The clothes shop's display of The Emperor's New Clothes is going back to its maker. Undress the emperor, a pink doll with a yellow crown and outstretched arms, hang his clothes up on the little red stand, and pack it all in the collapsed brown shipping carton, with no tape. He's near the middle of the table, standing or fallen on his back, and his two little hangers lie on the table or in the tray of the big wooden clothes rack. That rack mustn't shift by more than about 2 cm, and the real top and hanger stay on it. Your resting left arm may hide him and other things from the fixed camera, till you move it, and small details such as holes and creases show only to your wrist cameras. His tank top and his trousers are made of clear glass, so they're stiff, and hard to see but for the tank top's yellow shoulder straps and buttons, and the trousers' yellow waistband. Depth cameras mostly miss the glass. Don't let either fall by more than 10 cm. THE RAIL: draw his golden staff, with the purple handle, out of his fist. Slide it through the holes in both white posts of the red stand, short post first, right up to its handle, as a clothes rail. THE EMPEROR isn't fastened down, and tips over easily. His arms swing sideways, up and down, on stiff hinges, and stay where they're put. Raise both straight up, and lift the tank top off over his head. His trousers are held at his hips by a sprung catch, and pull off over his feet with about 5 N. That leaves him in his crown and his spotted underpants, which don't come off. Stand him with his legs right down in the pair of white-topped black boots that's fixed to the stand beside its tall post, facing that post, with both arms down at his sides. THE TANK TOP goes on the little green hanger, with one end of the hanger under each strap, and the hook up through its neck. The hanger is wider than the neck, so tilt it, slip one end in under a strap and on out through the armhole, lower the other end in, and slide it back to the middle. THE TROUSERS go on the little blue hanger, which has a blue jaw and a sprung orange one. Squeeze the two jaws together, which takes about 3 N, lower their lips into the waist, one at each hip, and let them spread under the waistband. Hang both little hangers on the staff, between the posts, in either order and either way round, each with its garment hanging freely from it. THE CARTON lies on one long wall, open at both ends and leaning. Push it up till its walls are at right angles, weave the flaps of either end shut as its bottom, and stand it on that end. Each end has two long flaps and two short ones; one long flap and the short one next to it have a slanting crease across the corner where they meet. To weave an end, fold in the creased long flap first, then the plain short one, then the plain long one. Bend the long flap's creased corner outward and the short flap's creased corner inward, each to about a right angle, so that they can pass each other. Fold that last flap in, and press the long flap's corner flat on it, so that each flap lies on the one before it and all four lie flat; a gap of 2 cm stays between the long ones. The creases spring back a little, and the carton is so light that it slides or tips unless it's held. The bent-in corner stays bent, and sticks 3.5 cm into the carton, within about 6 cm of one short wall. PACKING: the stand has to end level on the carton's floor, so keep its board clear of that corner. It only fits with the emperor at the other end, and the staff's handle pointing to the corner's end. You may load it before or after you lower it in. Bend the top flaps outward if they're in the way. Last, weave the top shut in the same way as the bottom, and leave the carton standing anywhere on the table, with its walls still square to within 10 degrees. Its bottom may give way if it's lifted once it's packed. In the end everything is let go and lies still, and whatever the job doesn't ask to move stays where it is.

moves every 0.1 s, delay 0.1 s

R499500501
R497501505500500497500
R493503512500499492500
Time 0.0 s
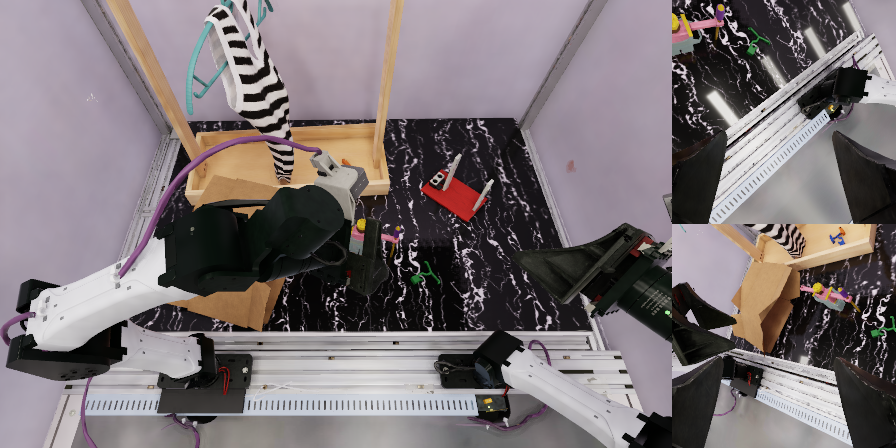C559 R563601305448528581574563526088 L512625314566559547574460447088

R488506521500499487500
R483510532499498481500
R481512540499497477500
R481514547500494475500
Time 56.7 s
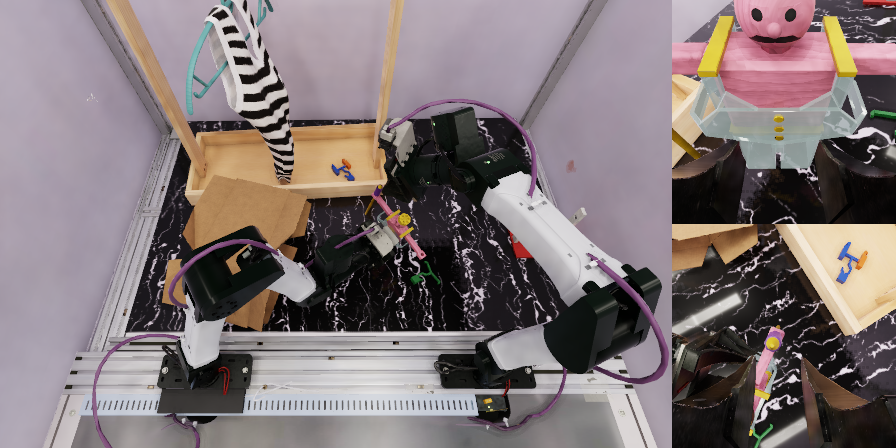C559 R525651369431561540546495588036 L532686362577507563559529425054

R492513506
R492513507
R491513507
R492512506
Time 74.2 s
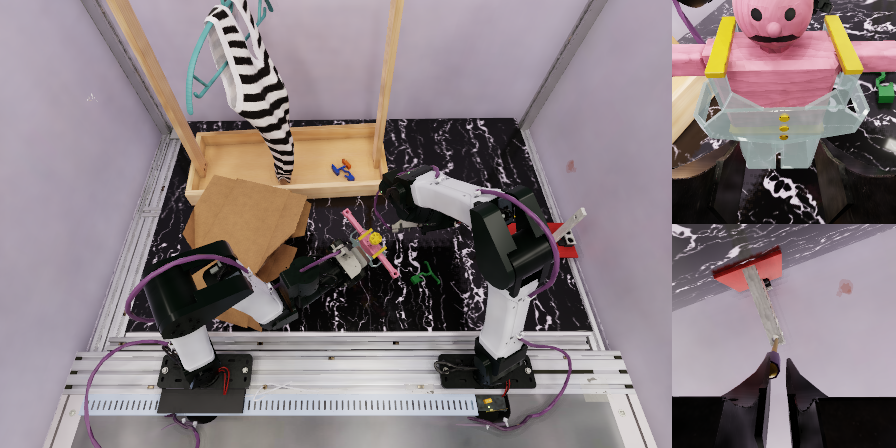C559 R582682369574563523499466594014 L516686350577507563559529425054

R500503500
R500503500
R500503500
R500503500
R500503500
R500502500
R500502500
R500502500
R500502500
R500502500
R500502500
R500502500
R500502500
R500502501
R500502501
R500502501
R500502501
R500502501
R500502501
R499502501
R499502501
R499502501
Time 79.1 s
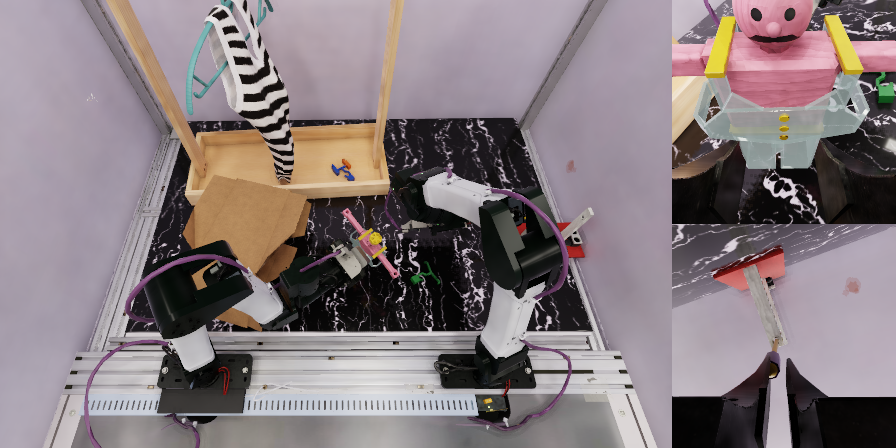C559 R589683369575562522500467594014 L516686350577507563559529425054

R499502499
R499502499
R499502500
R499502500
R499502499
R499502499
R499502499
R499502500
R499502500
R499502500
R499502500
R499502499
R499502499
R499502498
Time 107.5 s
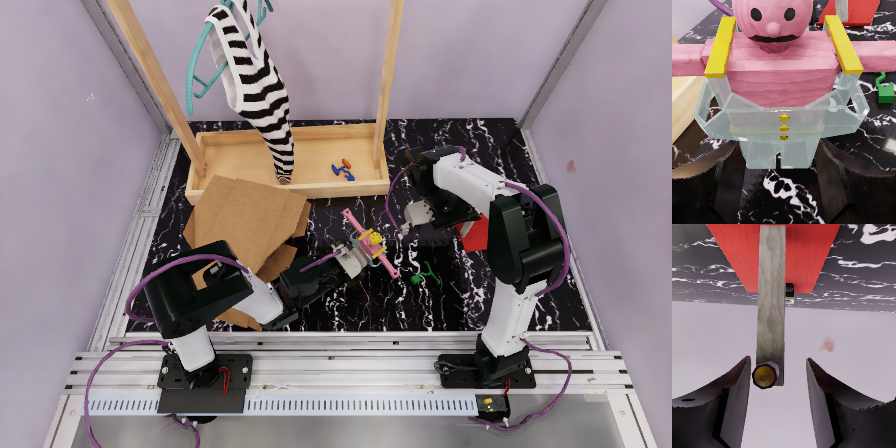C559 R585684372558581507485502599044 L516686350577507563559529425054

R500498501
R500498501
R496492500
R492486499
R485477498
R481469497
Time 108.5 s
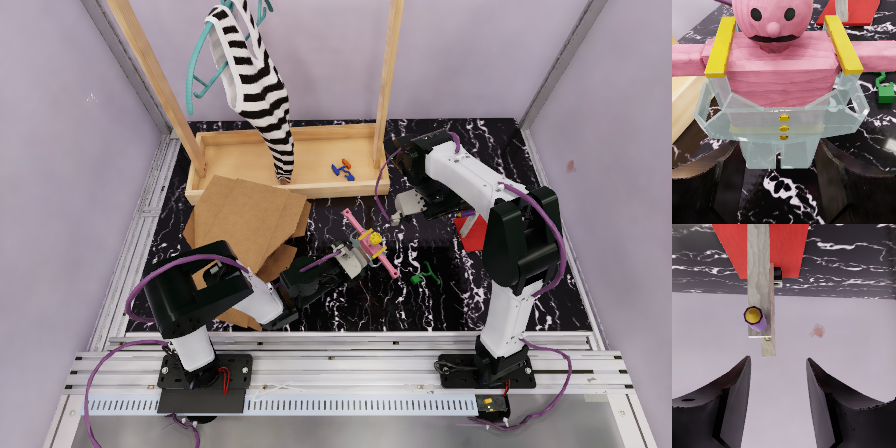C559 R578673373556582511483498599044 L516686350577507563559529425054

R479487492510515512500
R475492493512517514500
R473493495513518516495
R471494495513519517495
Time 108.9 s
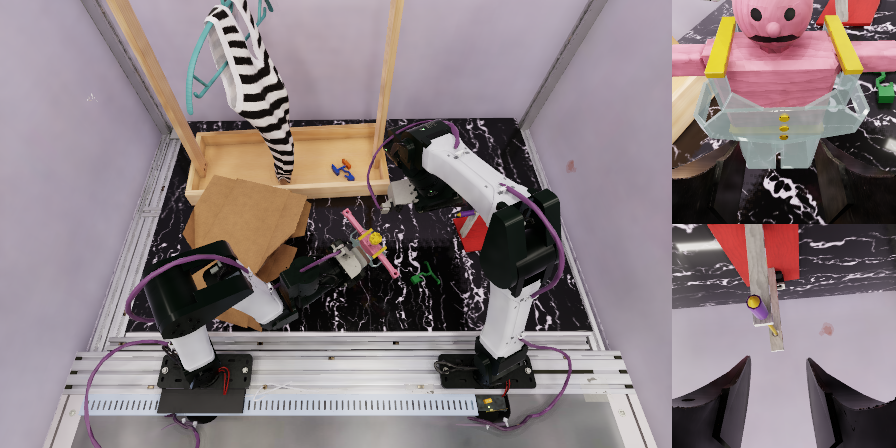C559 R573669373550585513493489599044 L516686350577507563559529425054

R469494496513520518495 L506501503
R468493496513520519500 L512501506500500498490
R467493496512520519500 L526501511500501496490
R467493496511520519500 L537501516501501495490
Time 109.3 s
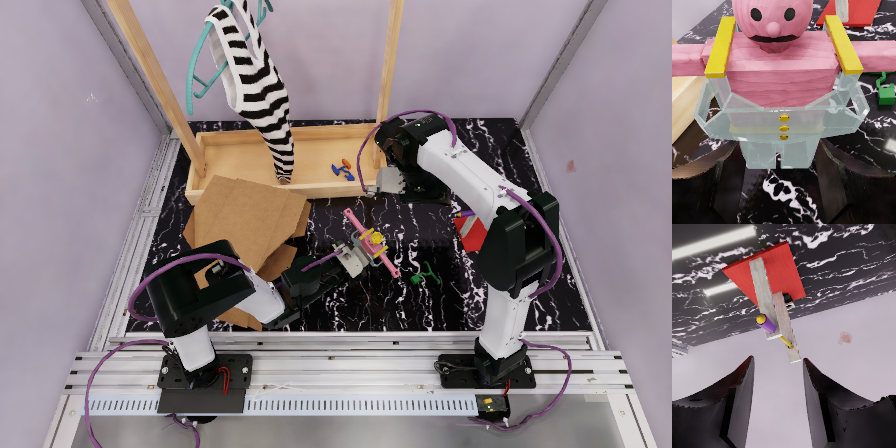C559 R563668372538591517514476596039 L518687351577507563559529425054

R474494498509516515500 L533498513501501495490
R472493498508516516500 L531495512501501494490
R470492498508517518500 L527494511501501493490
R464490498509518521495 L524495510500500493490
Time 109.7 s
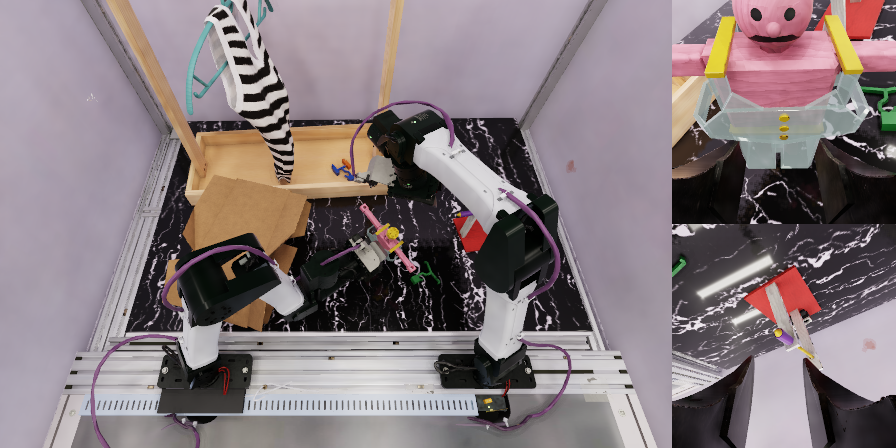C559 R555667371528594520531471591039 L527688355578505562559529424054

R460488497509519522495 L520497507500500495490
R458486496508520523495 L511497503499500496490
R456484497508520524500 L507495502499500496490
R455483496507520525500 L504496502499500497490
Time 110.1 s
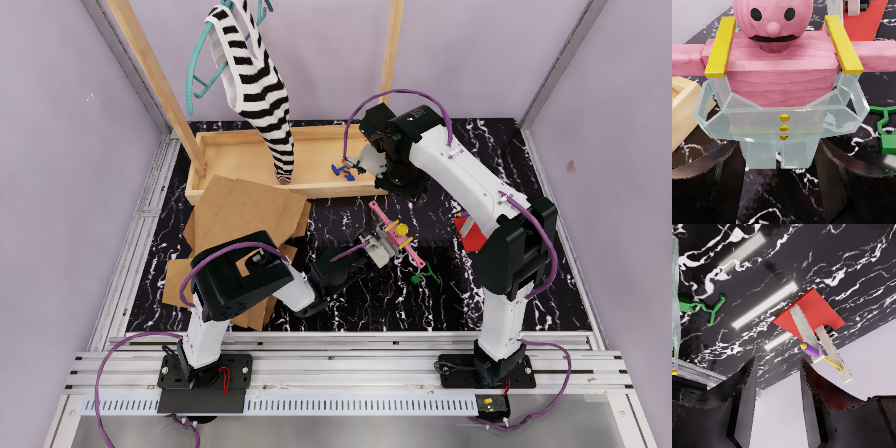C559 R544664369515596523550473582033 L532688357579502562559528424054

R457484496505520524500 L503497502
R466486498504516519500 L503497501
R469486500504514518500 L503497501
R473487500503512516500 L503497501
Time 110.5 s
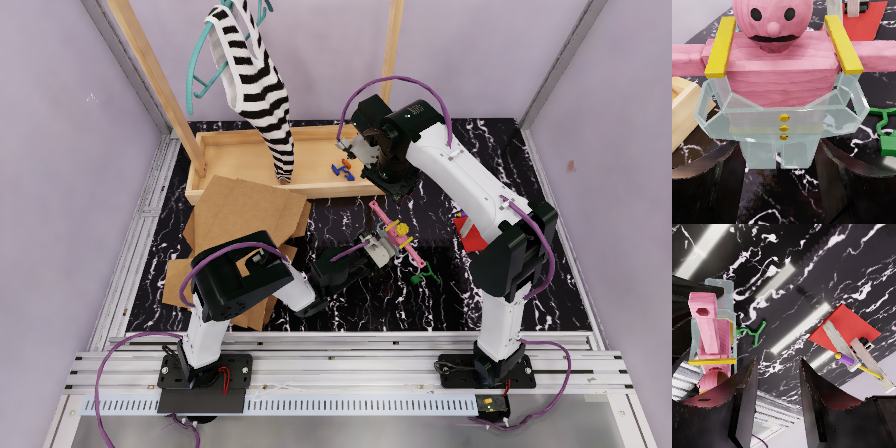C559 R534661367502597525566480572033 L532688357579502562559528424054

R474488500503510515500 L503497501
R477487502504508514500 L503497501
R479487503504507512500 L503497501
R481487504504506511500 L503497501
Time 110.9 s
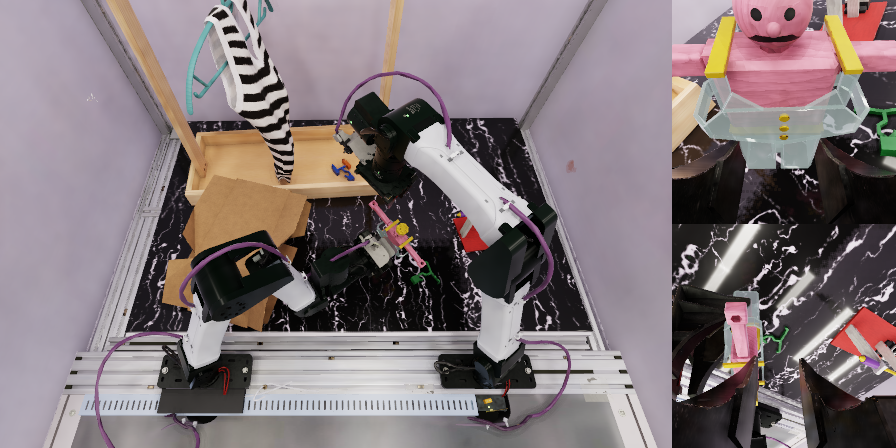C559 R529660365496597524574486566033 L533688357579502562559527424054

R482486505504506511500 L503497501
R482487505504505511500 L502499500
R485489505504504510500 L500499500
R485489505504504509500
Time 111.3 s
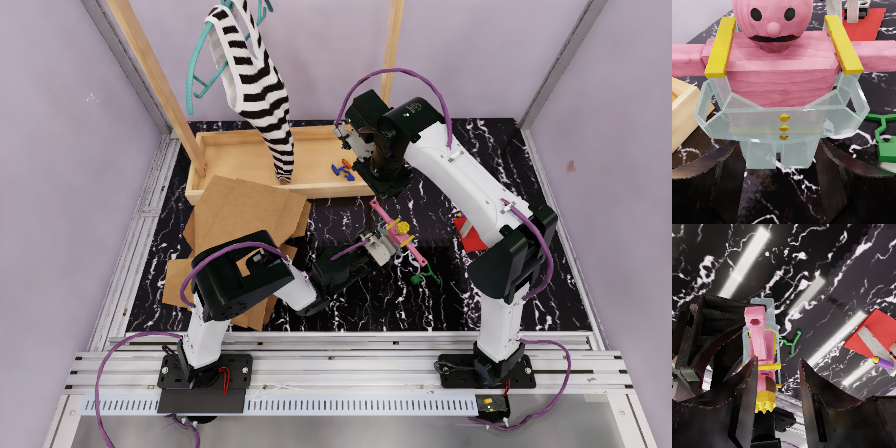C559 R526659365492597525578490562033 L533687357579501562560526424054

R485488505504503509500
R487488506504503508500
R488488507504502508500
R490489507504501507500
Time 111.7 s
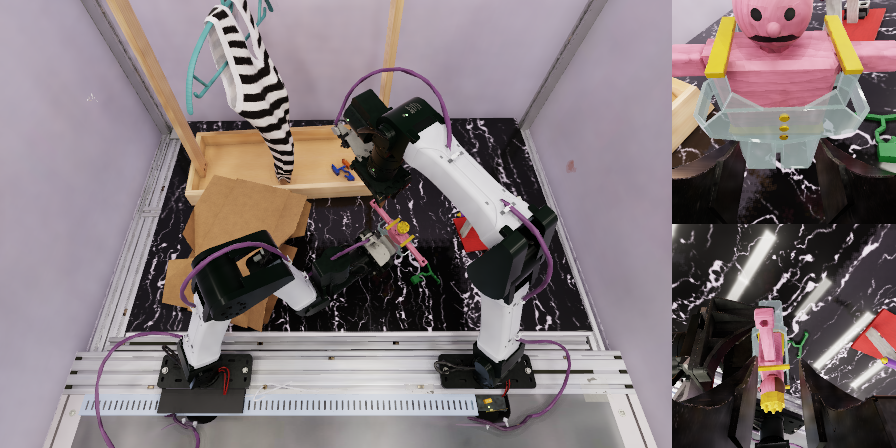C559 R525658364491596525579492560033 L533687357579501562560526424054

R492491507504501506500
R492491507504501505500
R492491507504501505500
R492491507504500505500
R492492507504500505500
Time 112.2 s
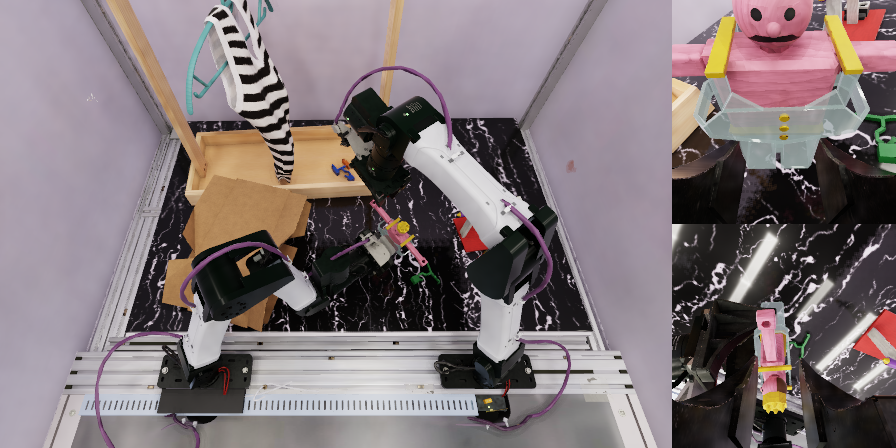C559 R524658364490596526580493560033 L533687357579501562560526424054

R493492506504500505500
R493492506504500505500
R493492506504500505500
R493492506504500505500
R492492506504500506500
R493492506504500505500
R495492504503500504500
R497493503502500503500
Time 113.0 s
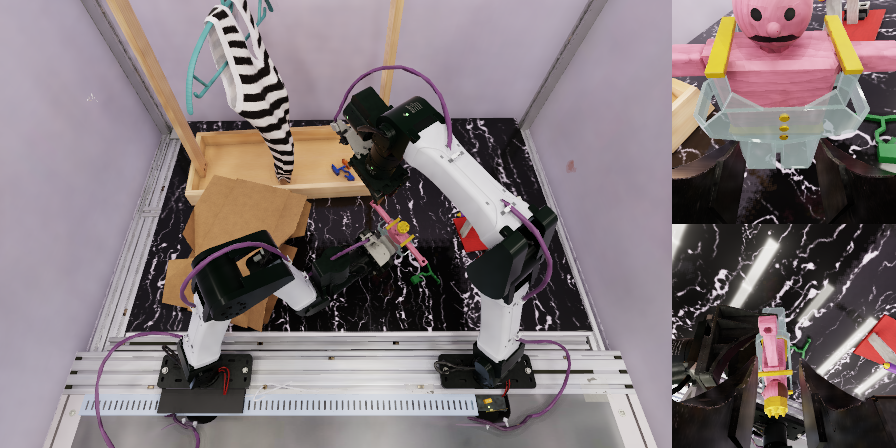C559 R523657365488596527580493559033 L533687357579501562560526424054

R498493502502500503500
R498493502502500503500
R498493503502500503500
R498493503502500503500
R498493503503500502500
R499493503503501502500
R499493503503501502500
R498493503502500503500
R498493503502500503500
R497498504502499502500
R497504505503499502500
R496512506503498502500
R496518506502497501500
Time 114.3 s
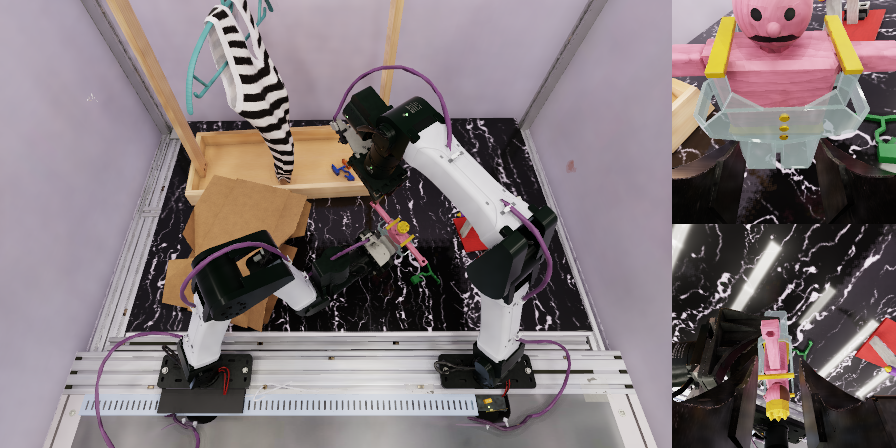C559 R522659366487595527580494560033 L533687357579501562560526424054

R497512505502496502500
R496505507504496503500
R496503506504496503500
R498504505504496502500
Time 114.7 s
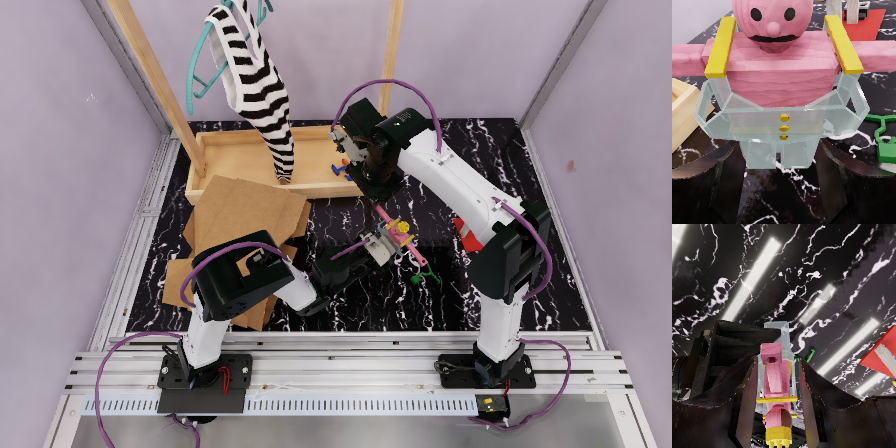C559 R521665367488596526580494560033 L533687357579501562560526424054

R498502504504496502500
R499500504504496502500
R499499504504496502500
R499499503504496502500
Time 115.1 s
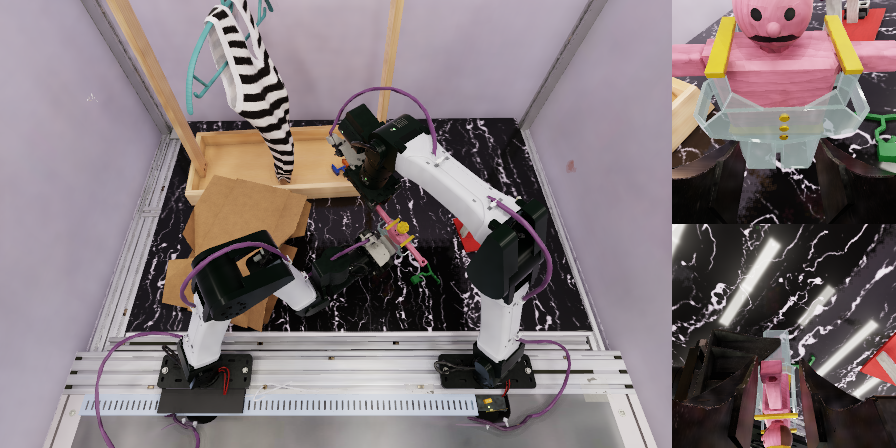C559 R521669368487596526579494561033 L533687357579501562560526424054

R499498502503496502500
R500495501503496502500
R500492501503497502500
R500492501503497502500
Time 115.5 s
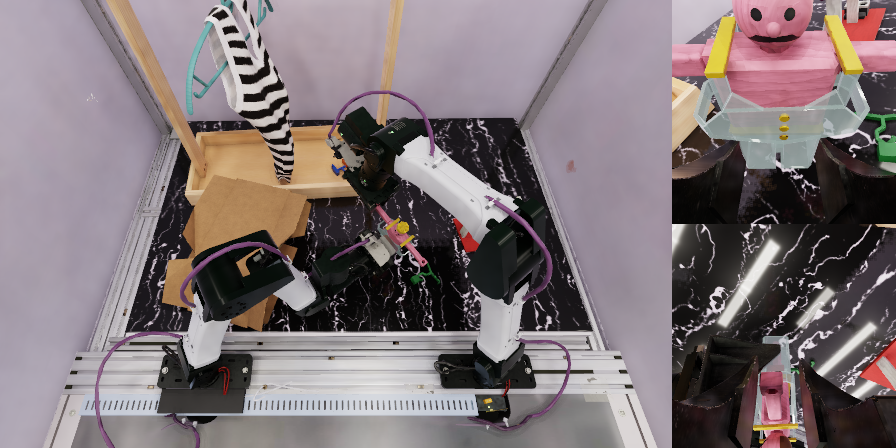C559 R520670368487596526578494562033 L533687357579501562560526424054

R501492500503497502500
R501492500503497502500
R501492500502497501500
R502491499502497501500
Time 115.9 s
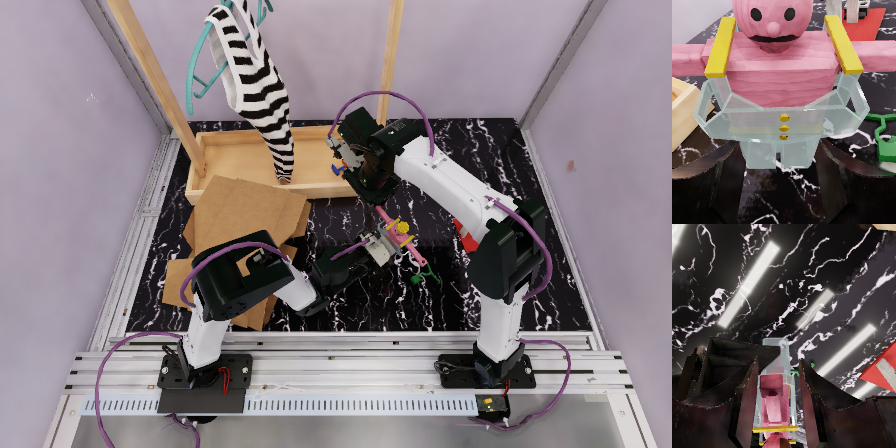C559 R520671368487595527578494562033 L533687357579501562560526424054

R502491500503497502500
R502491500503498502500
R501491499502498502500
R502491499502498501500
R502490499503498501500
R502490499503498501500
R502490499502498502500
R501490499502498502500
R501490499502498502500
R502490499502498501500
R502490500502498501500
R502490500503498501500
R502490500502498502500
R502490499502498502500
R502490499502498502500
R502490500503498501500
R502490500503498501500
R502490500503498501500
R502490499502498502500
R501490499502498502500
R502489499503498502500
R502488499503498502500
R503488499503498502500
R502490499503498502500
R502492500502498501500
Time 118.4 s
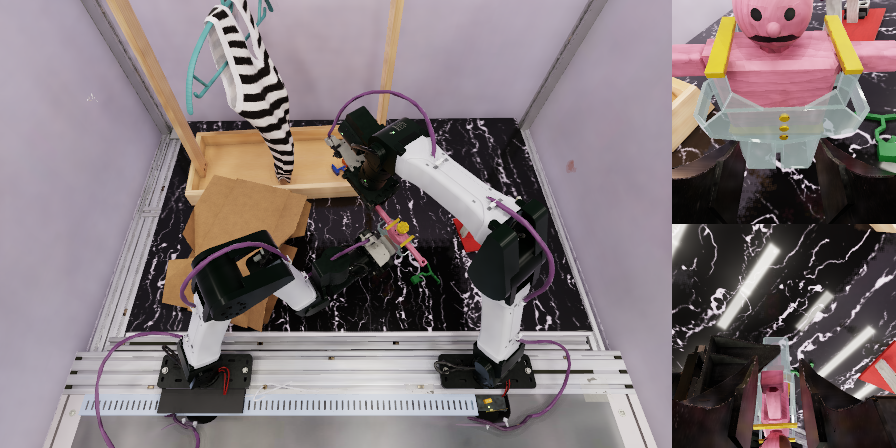C559 R520670368486595527577494563033 L533687357579501562560526424054

R502493500502498501500
R502494500
R502493500
R502493500
R502494500
R502494500
R502494500
R502494500
R502494500
R502494500
R501495500
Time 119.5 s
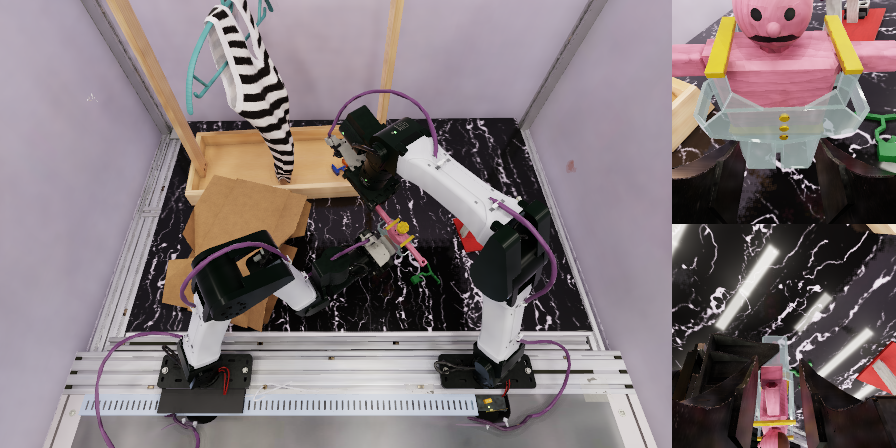C559 R520669368485595528577493564033 L533687357579501562560526424054

R501497500
hold
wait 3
R500500501500500500495
R500500501500500500495
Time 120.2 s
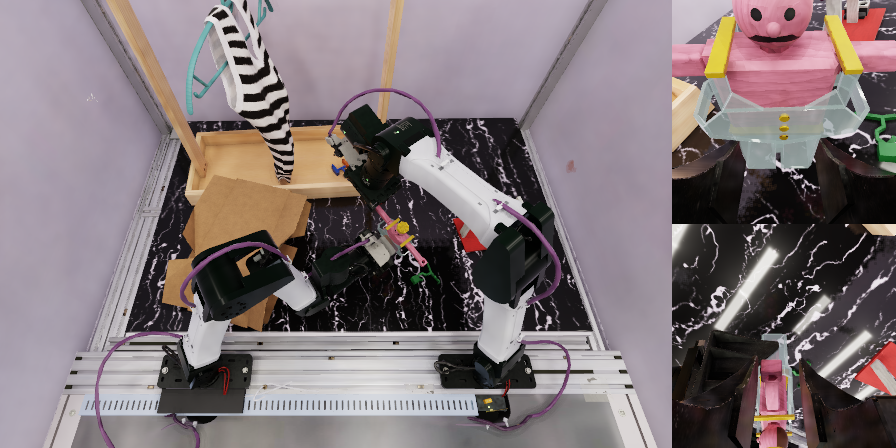C559 R520668368484595529576493564032 L533687357579501562560526424054

R500500501500500500490
R500500501500500500490
R500500501500500500490
R500500501500500500490
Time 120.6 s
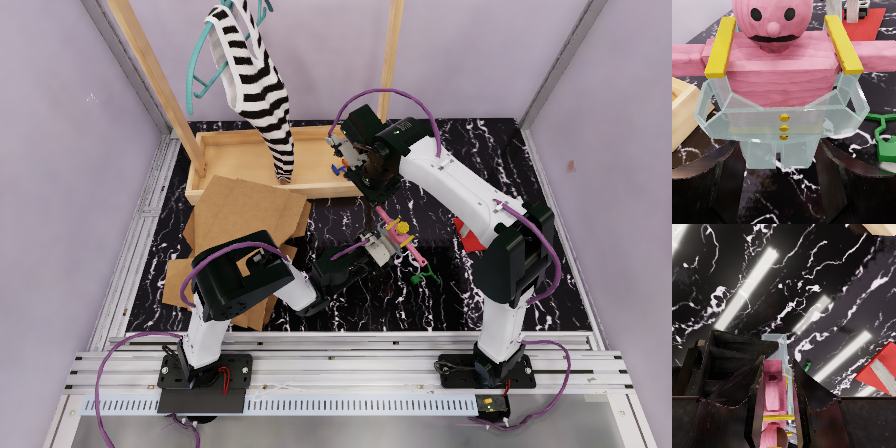C559 R520668368484595529576493565021 L533687357579501562560526424054

R500500501500500500491
R499500500500500500493
R499500500500500500495
R499500500500500500495
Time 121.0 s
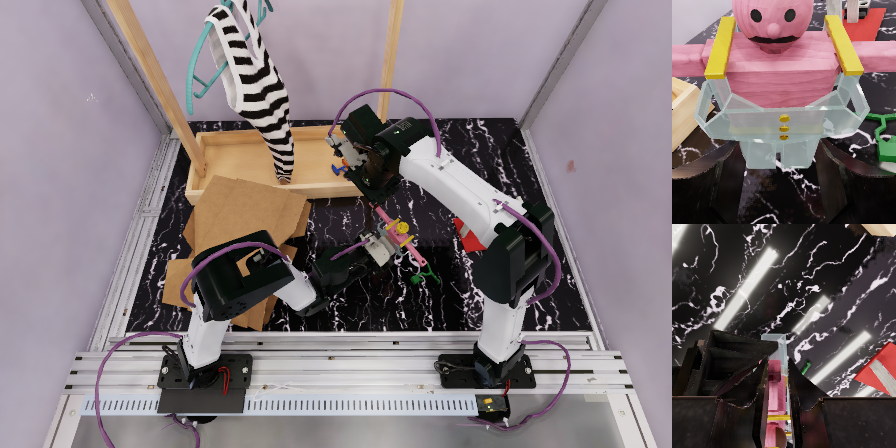C559 R520668368484595529576493565015 L533687357578501562560526424054

R500500501500500500505
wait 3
R500495499503500503500 L500503501
R501491497505500505500 L499505501499499501490
R503485493508500507500 L498507502498498501490
R506481489510499509500 L497509502498498502490
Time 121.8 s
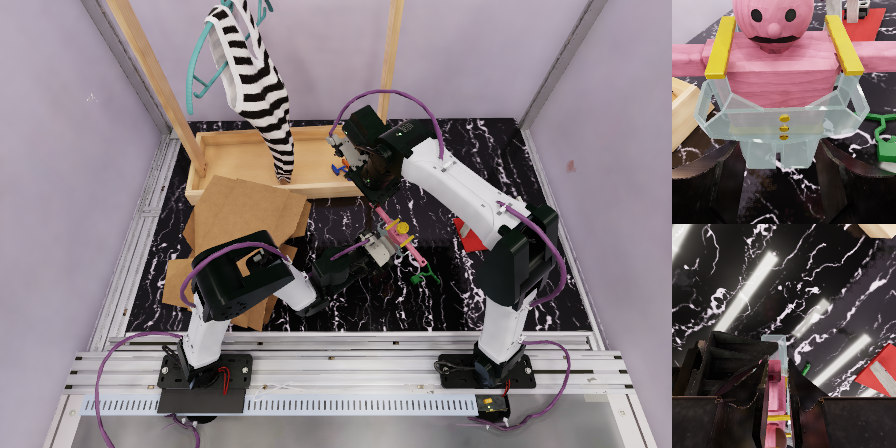C559 R521667368483593531576493565015 L533687357579501562560526424054

R508481486511499510500 L496509503498498502490
R510482484511499510500 L495510505497497502490
R513486481511498510500 L493511507497496502490
R515491478510498509500 L492511509497495503490
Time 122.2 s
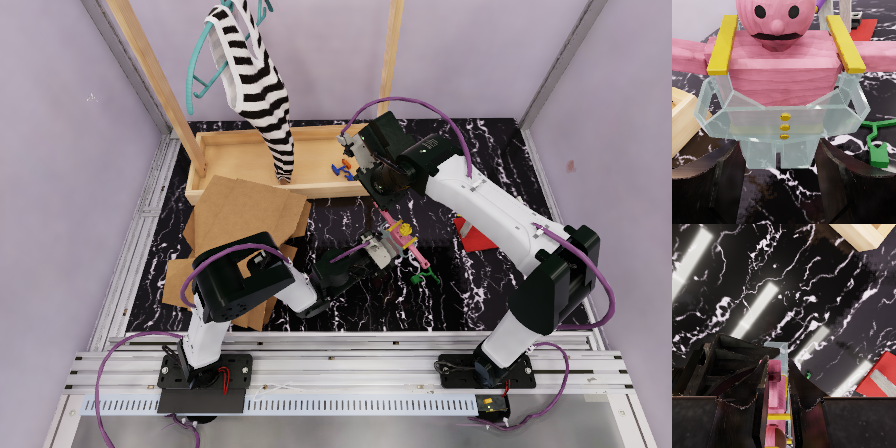C559 R522663366474587541577493564016 L535685356580498560559526423054

R518498476509498509500 L491510511497495503490
R519503475508497508500 L490509512497494502490
R520511475507497507500 L489507514497494501490
R520517475506497506500 L489506515497493501490
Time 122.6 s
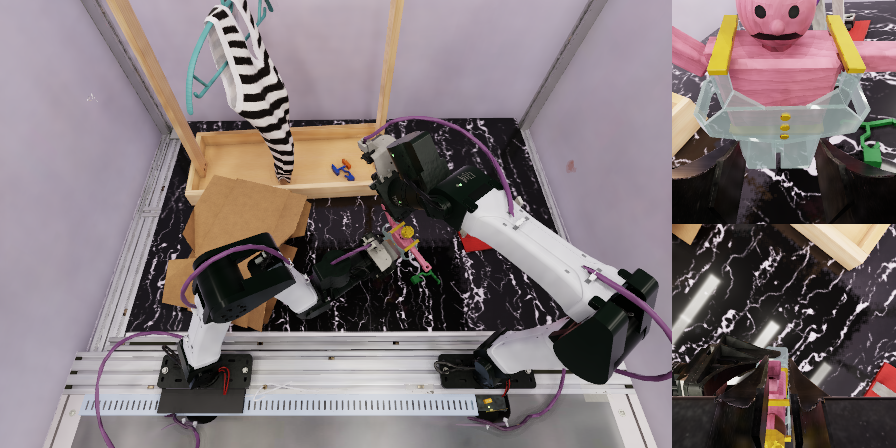C559 R525658361462574555577493563016 L536685354581497559557526422054

R520522476503498503500 L489505516498493501490
R519525477500498500500 L489504516498493500490
R517528480496498496500 L489502516498493499490
R516532482493498494500 L489501516498493499490
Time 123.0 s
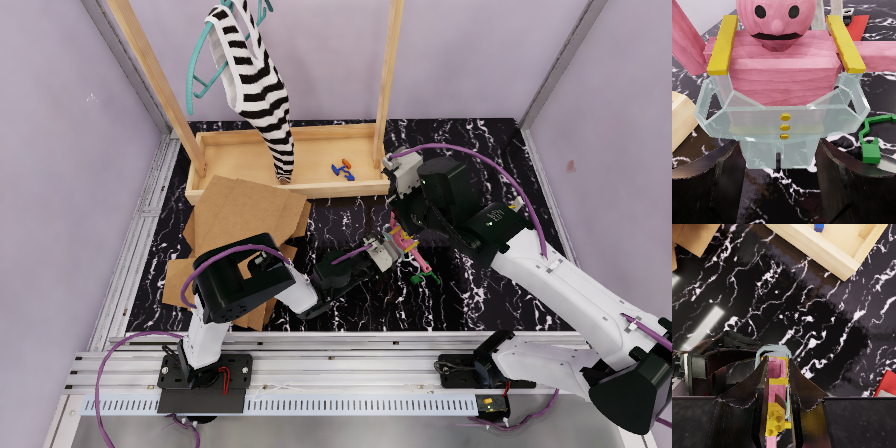C559 R529656356453560564577493563016 L536686354581499558556527422054

R514532485491498493500 L489501516498493499490
R512531487490499492500 L489501516498493499490
R510529488490499492500 L489499516499493498490
R510528488491499492500 L489498516499493498490
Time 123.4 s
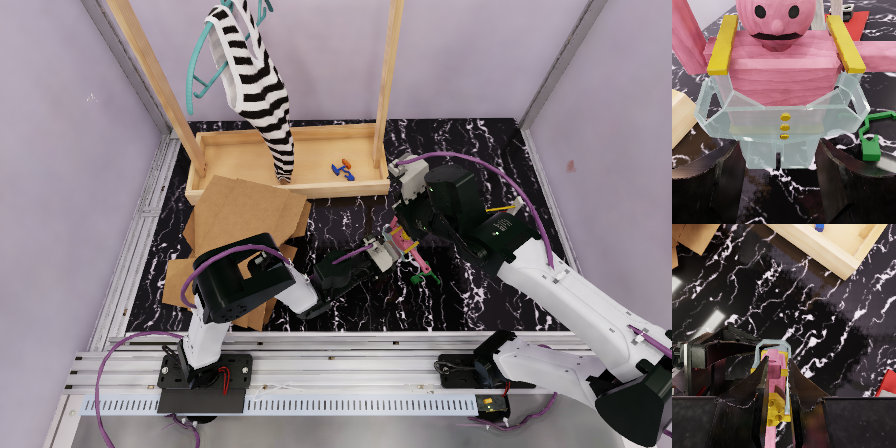C559 R531657355452559565577494563016 L535687354581500558556527422054

R508526491491499493514 L491500514499494499490
R506523493492499493500 L493502511499495500490
R500516500494499495511 L493501511499496500490
R491503510498500498500 L496501506
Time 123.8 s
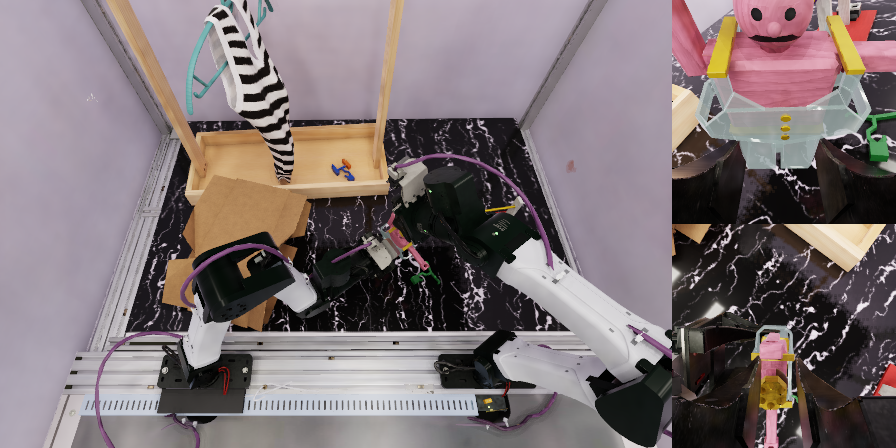C559 R531659353453562563576493564028 L534687355580501560558527423054

R494491507500500500500 L497502505
R498478501502500502500 L497501505
R510478487504501503500 L497502505
R520484475505501504500 L497501505
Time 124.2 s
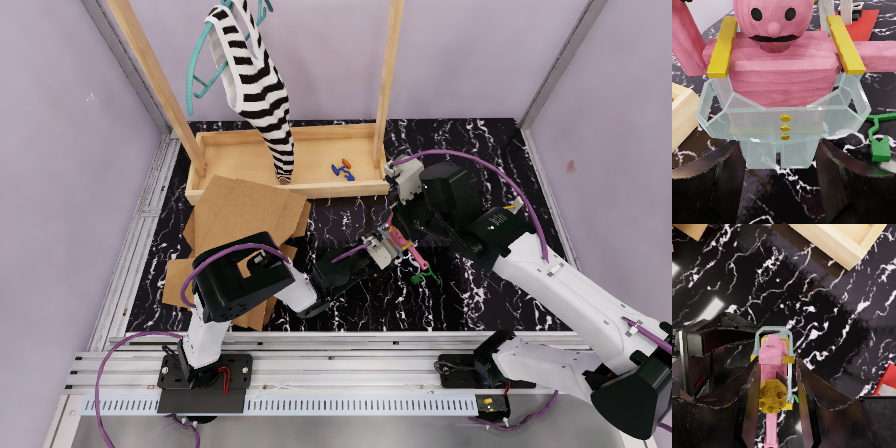C559 R531659354453564561576493565029 L534687356580500561558527423054

R524493470504502504500 L497501505
R527510468502502503500 L497501505
R525524468500502502500 L497501505
R525532470500503502500 L497501505
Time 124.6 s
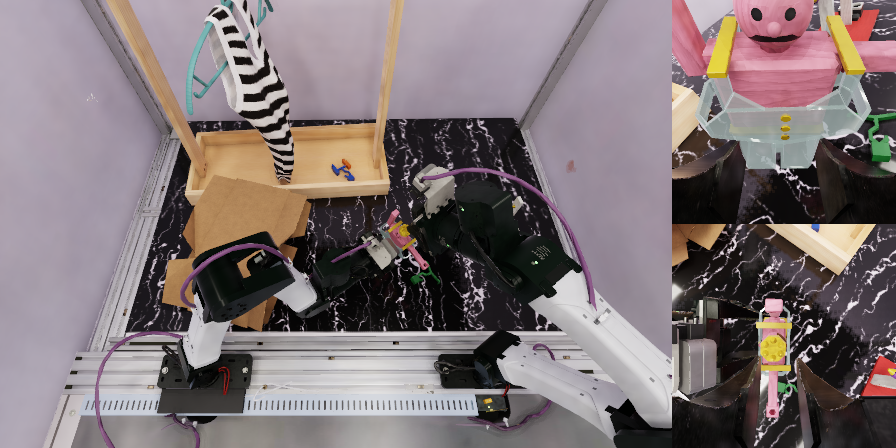C559 R538652344449553568577492564029 L534687356580500561558527423054

R523533472500503503500 L498502504
R519529478501504504500 L499502502
R516527484500504503500
R512524489499504502500
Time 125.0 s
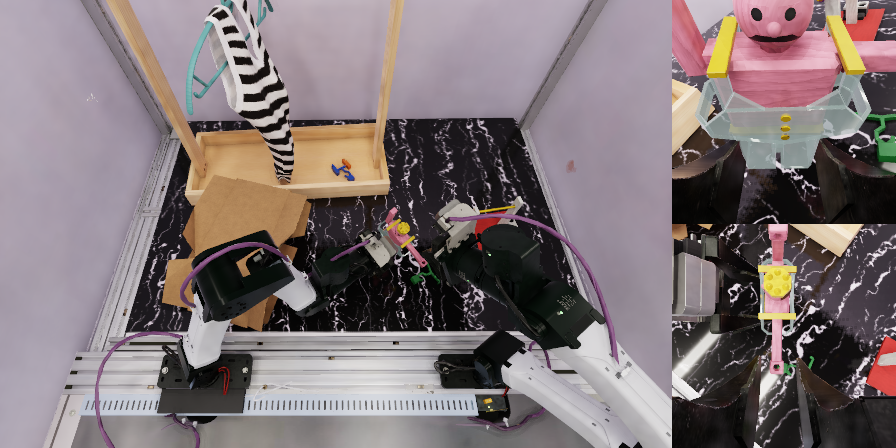C559 R545659335447547571577492563029 L533687357579500562559527424054

R508524492498504502500
R507522494498504502500
R506520496497504502500
R505517498498504501500
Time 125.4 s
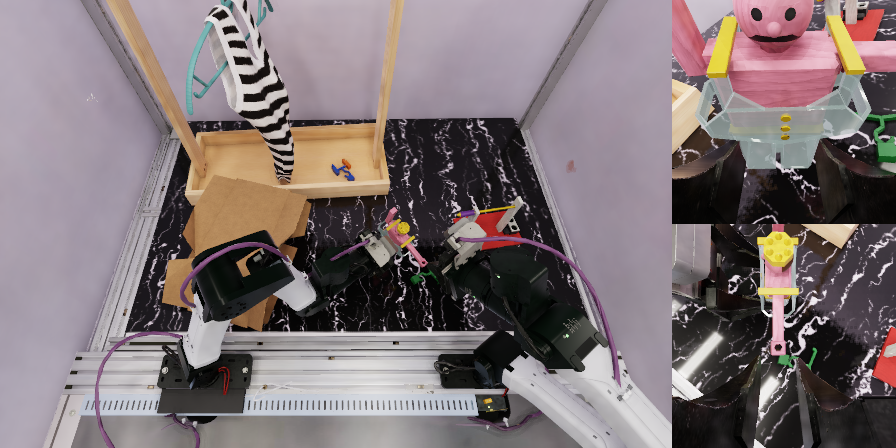C559 R548664331446544572578492562029 L533687357579501562559526424054

R504516498497503501500
R504515499497503501500
R504515499497504501500
R504515498497503501500
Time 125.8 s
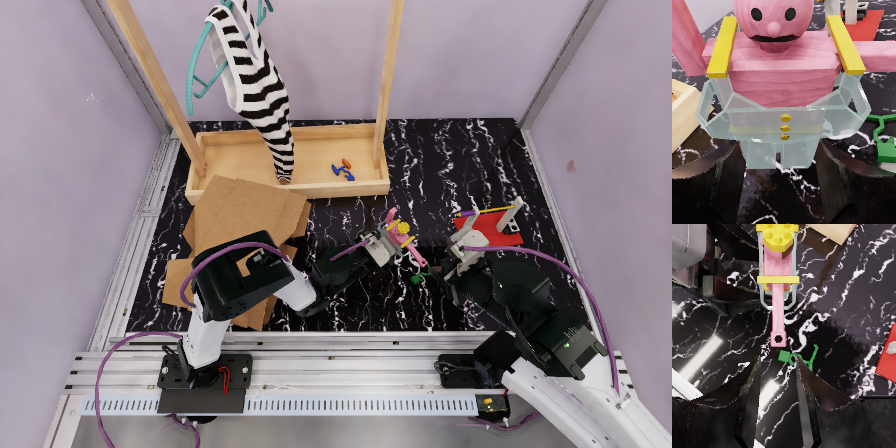C559 R549666330446542573578492562029 L533687357579501562559526424054

R503515499497503501500
R503512500497503501500
R501510501496503500500
R501509501496503500500
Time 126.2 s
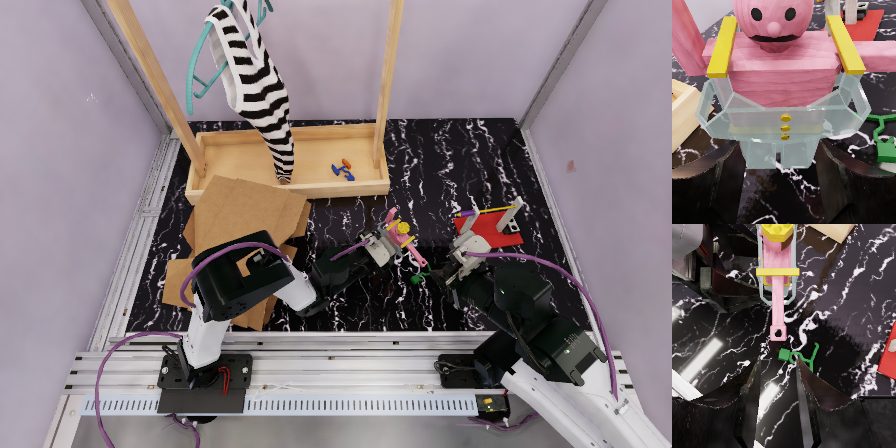C559 R550668329446540574578493562029 L533687357579501562559526424054

R501509501496503500500
R501509502496503500500
R501509502496503500500
R501509502496503500500
R501509502496503500500
R501509502496503500500
R501508502496503500500
R501506502497502500500
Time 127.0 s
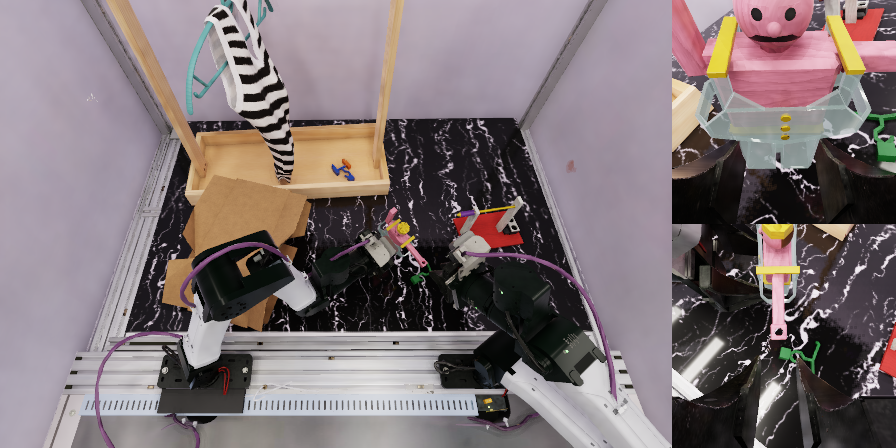C559 R550668329446541574579493561029 L533687357579501562559526424054

R501506502497502499500
R501506502497502499500
R500506501497502499500
R500506501497502499500
R501506502497502499500
R501506502497502499500
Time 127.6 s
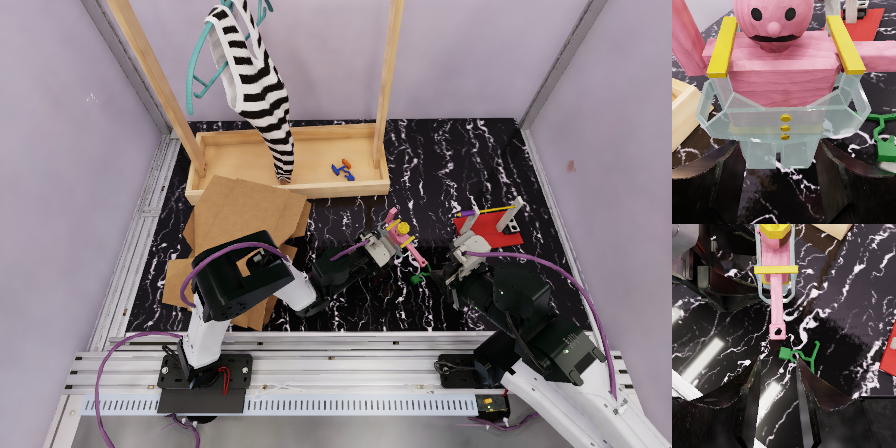C559 R550668329447541574579494561029 L533687357579501562559526424054

R501506502497502499500
R500506501497501499500
R500506501497501499500
R500506501497501499500
R500506501497501499500
R500506501497501499500
R500506501497501500500
R500504501
R500502500
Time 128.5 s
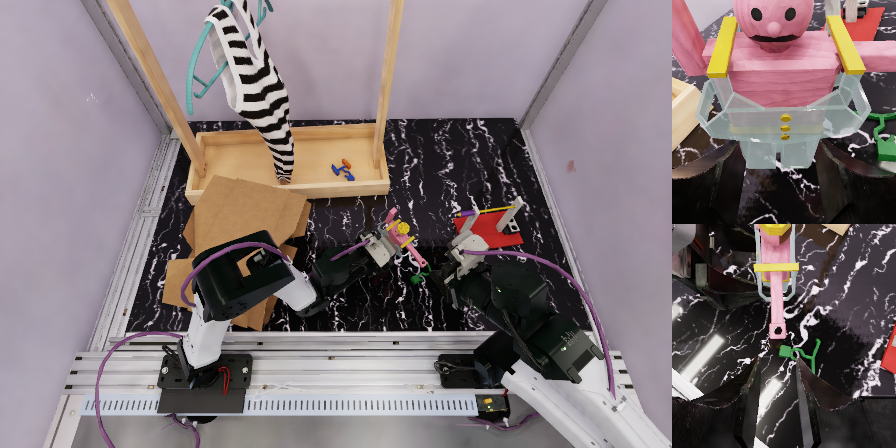C559 R550670330447543573579494561029 L533687357579501562559526424054

hold
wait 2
R497504504
R495507508
R492510513
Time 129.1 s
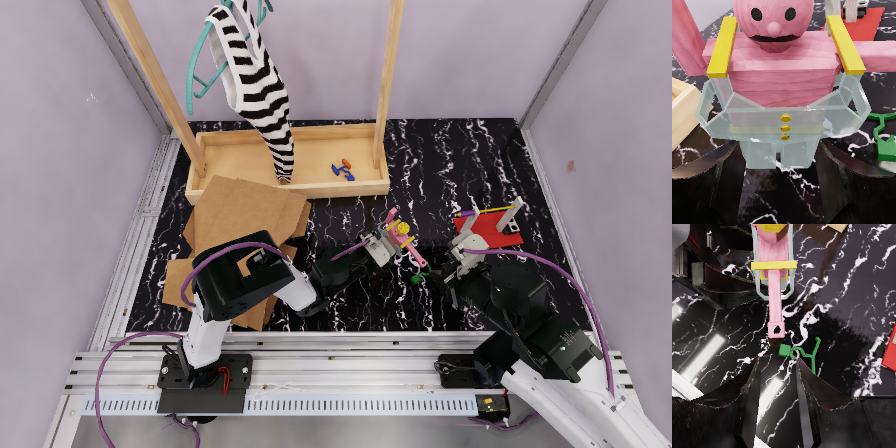C559 R550671330448544573580495560029 L533687357579501562559526424054

R490507516
R490500516503501503500
R490496515505501504500
R490493514506501504500
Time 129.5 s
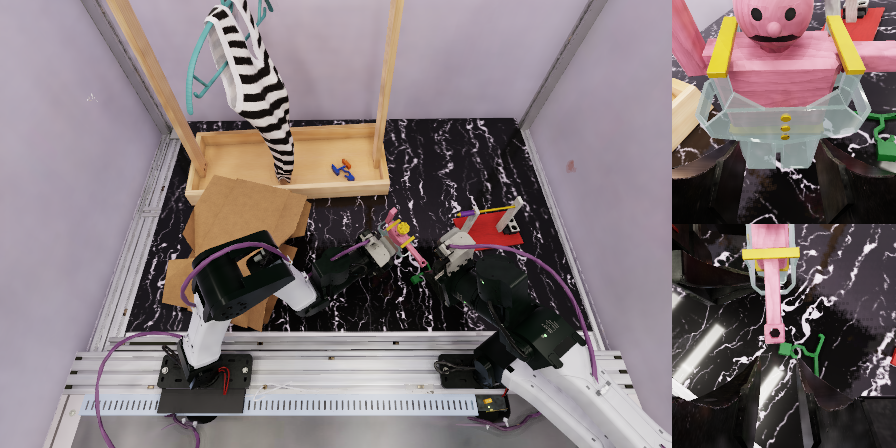C559 R549677332450549571580495560029 L533687357579501562559526424054

R491494514505500504500
R492495513505501503500
R493494512504500503500
R493495511504500503500
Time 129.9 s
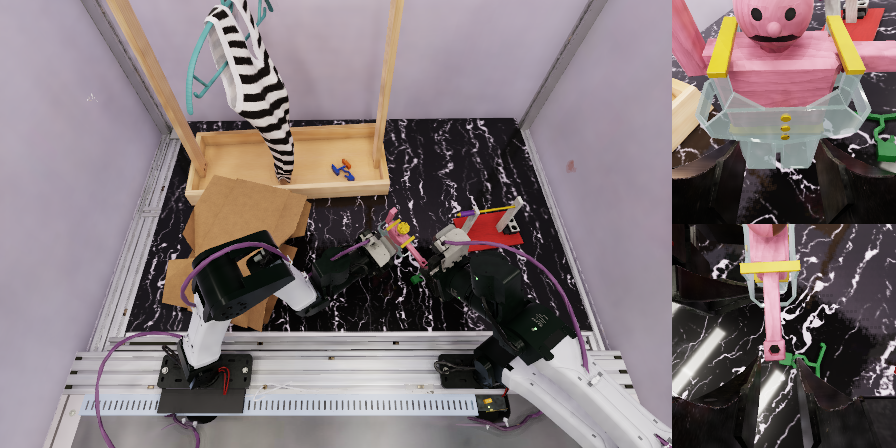C559 R547677335449548572580496559029 L533687357579501562559526424054

R493494511504501503500
R494494509505501503500
R496493507504500503500
R497491506505500503500
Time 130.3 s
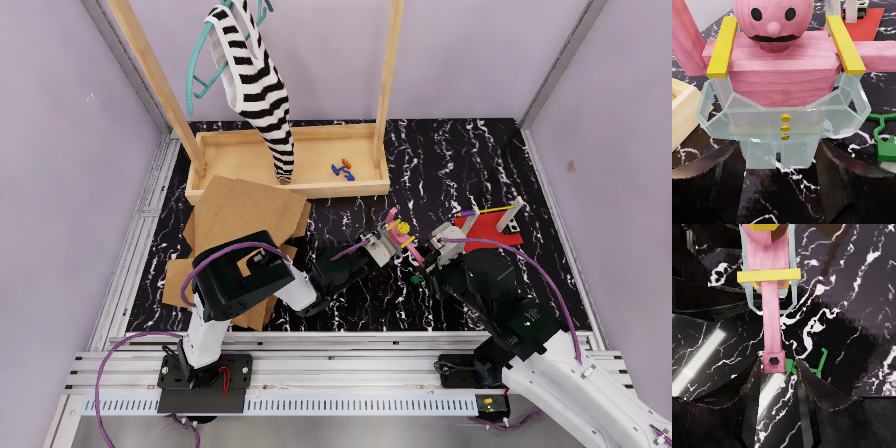C559 R546679337449547572581496559029 L533687357579501562559526424054

R497490505504500503500
R497491505504500502500
R498492504504500502500
R498492504504500502500
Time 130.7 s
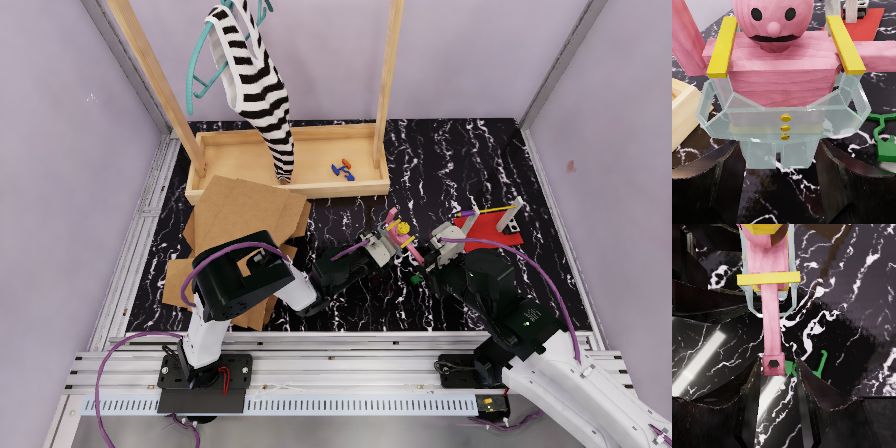C559 R545678337449547572581496559029 L533687357579501562559526424054

R497492504504500502500
R497492504504500502500
R497492504504500502500
R498493504503500502500
R499493504503500502500
R499494503503500502500
R498495502503500501500
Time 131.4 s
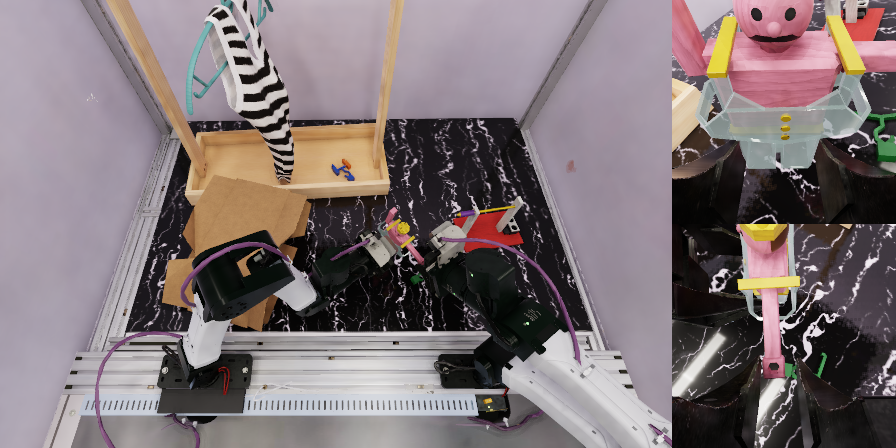C559 R545678337449546573581496559029 L533687357579501562559526424054

R499495502
R499495502
R499495502
R499495502
R499495502
R499495502
R499495502
R499495502
R499496502
R499496501
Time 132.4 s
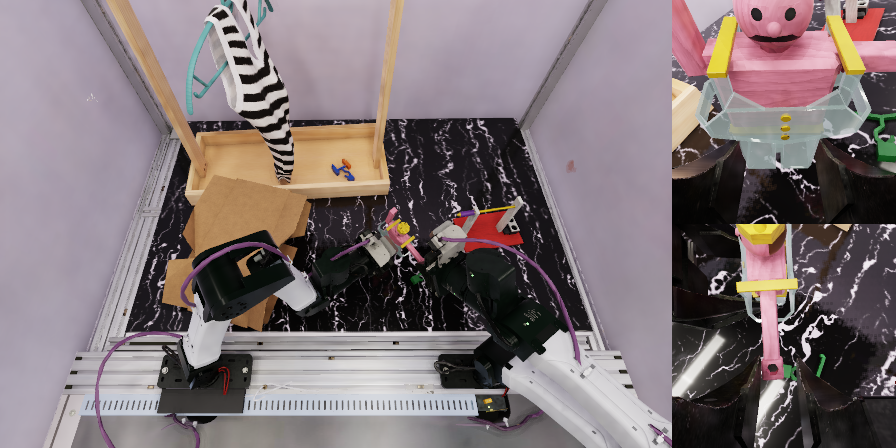C559 R545677338449545574581496559029 L533687357579501562559526424054

R499496501
R499496501
R499496501
R499496501
R499495501
R499496501
R499497501
R499497501
R499497501
R500497501
R500497501
R500498501
R500497501
R499497501
R500497501
R500497501
R500498501
R500498501
R500498501
R500498501
R500498501
R500498501
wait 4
R499499500500499501494
R500499500500500501494
